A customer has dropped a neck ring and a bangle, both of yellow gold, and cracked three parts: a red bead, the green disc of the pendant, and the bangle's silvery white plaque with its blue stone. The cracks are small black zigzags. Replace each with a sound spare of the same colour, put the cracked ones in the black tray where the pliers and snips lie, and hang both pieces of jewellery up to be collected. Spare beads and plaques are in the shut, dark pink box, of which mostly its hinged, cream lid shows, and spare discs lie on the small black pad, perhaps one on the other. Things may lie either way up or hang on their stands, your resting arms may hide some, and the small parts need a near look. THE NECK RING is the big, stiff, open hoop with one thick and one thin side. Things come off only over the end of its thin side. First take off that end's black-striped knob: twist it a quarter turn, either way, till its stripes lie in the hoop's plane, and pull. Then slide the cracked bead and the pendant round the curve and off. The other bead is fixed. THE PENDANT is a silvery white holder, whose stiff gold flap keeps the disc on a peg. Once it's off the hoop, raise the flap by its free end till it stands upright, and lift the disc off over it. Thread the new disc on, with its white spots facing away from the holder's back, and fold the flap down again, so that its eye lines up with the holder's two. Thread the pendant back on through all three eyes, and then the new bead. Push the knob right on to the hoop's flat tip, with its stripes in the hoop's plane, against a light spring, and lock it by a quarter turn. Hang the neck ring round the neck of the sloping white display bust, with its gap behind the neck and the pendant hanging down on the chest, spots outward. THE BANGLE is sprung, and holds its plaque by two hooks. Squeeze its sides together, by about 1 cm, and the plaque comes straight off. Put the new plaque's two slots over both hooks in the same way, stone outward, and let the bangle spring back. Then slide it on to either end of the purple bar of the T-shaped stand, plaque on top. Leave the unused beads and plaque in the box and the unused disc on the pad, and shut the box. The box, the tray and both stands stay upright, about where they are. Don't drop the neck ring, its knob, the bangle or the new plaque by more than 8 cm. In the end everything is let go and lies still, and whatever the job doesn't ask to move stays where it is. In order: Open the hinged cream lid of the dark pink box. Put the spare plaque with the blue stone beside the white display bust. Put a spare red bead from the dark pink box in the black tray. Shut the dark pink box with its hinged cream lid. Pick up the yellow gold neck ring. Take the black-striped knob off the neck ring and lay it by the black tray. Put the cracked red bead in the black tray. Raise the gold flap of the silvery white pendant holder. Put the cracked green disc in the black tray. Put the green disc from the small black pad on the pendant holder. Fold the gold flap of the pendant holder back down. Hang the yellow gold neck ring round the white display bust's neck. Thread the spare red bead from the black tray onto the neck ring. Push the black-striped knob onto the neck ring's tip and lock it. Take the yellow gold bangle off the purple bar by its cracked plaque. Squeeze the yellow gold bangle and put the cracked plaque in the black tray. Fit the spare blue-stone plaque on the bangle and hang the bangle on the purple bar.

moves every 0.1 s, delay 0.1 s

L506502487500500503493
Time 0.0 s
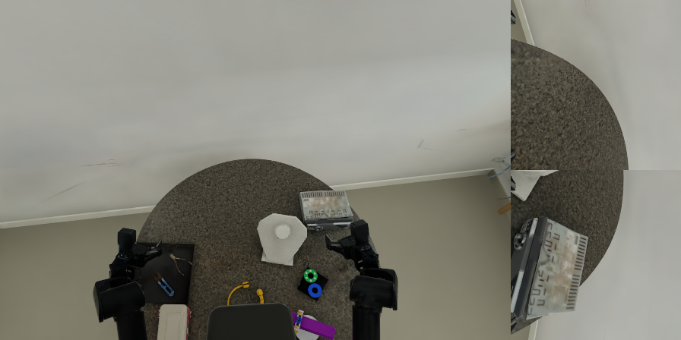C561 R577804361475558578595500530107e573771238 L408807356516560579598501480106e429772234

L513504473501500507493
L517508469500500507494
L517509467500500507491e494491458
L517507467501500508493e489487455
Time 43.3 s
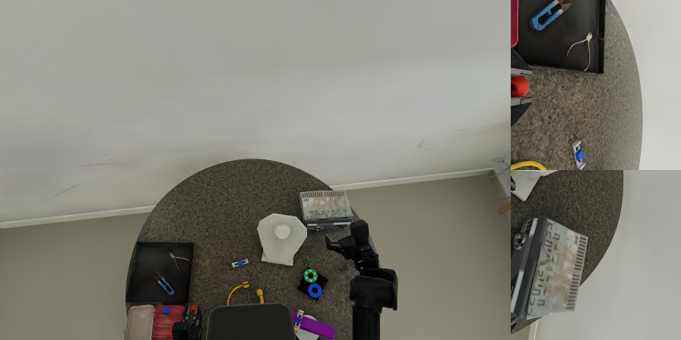C561 R577804361475558578595500530107e573771238 L450829299503546589600498498021e394750214

L507511503510498501490
L506515503509499501490
L506518502507499501490
L505516502506499501490
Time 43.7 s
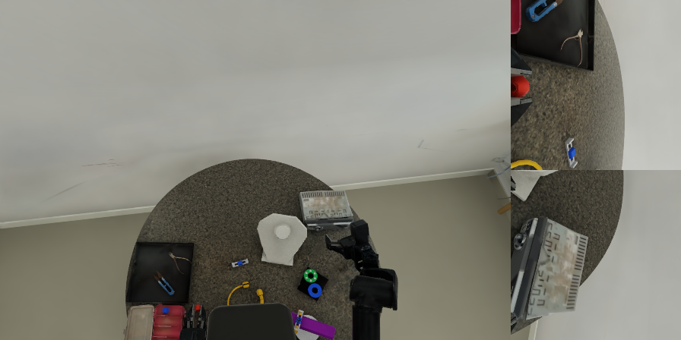C561 R577804361475558578595500530107e573771238 L453833299501533594600499500021e404758213

L503511502505499501490
L501510502
L500509502
L500507501
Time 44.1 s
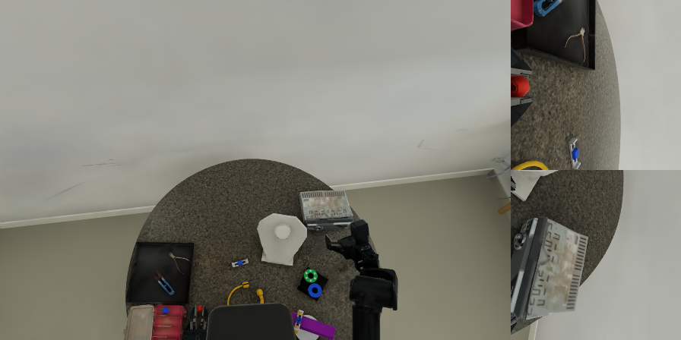C561 R577804361475558578595500530107e573771238 L454838300499528596600500500021e411763214

L501507501
L501507501
L501507501
L500505501
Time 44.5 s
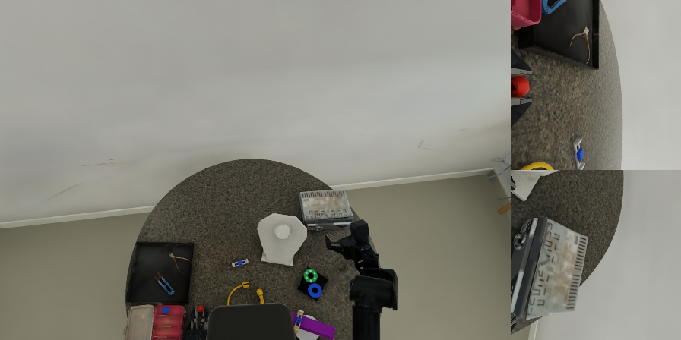C561 R577804361475558578595500530107e573771238 L454841300500528596600500500021e414764215

L500503501
hold
L500500501500500500514
L500500501500500500513
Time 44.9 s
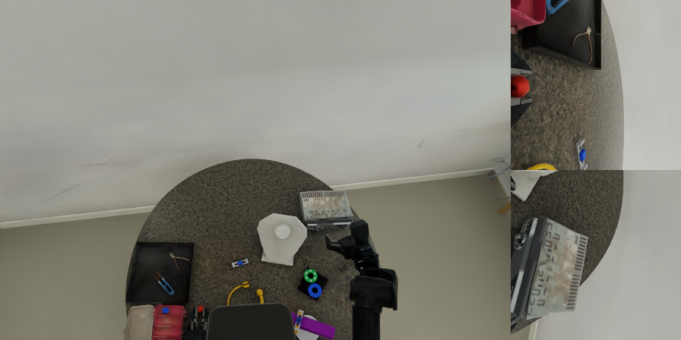C561 R577804361475558578595500530107e573771238 L454842300499528596600501500022e415765215

L500500501500500499512e503500497
hold
hold
hold
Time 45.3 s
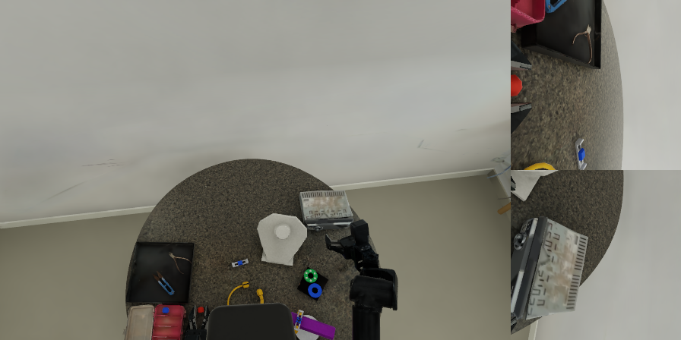C561 R577804361475558578595500530107e573771238 L454842300500528596600500500033e415765215

hold
hold
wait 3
R495501491496505504492 L501485496
R491501482492510508492 L501471491
